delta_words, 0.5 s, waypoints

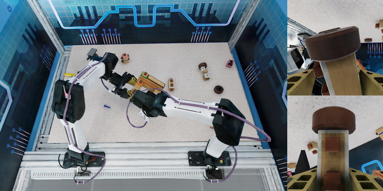R 35 793 439, 6 70 71, -85 -34 41, 31. L -59 774 468, 80 54 -26, 29 3 96, 56. Camera 933, -2 87 49, 100 2 0

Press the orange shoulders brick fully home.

R right 46 down 1 away 29 tipnear 1 cw 7 close 13 L right 8 down 16 near 4 tipaway 8 cw 5 tipleft 2 close 1
